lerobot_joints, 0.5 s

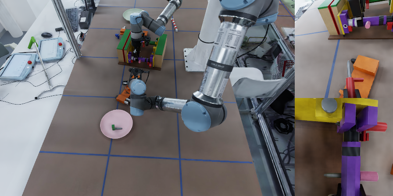R joints 32 -33 67 -72 117 -100, 500 62 64, -2 21 -98, 18 96 20, 31. L joints -47 -106 -71 -184 -121 6, 523 317 78, 25 -67 -70, -97 -11 -24, 16. Camera 377 1112 1026, 3 -58 -82, -100 -4 0
{"right_j1.pos": 32.1, "right_j2.pos": -33.1, "right_j3.pos": 66.9, "right_j4.pos": -72.3, "right_j5.pos": 116.8, "right_j6.pos": -100.2, "right_grip.pos": 35, "left_j1.pos": -46.5, "left_j2.pos": -106.2, "left_j3.pos": -70.9, "left_j4.pos": -183.7, "left_j5.pos": -121.1, "left_j6.pos": 5.5, "left_grip.pos": 18}

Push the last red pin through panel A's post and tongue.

{"right_j1.pos": 32.1, "right_j2.pos": -33.1, "right_j3.pos": 66.9, "right_j4.pos": -72.3, "right_j5.pos": 116.8, "right_j6.pos": -100.2, "right_grip.pos": 0, "left_j1.pos": -46.1, "left_j2.pos": -111.2, "left_j3.pos": -67.2, "left_j4.pos": -183.5, "left_j5.pos": -122.3, "left_j6.pos": 8.7, "left_grip.pos": 0}
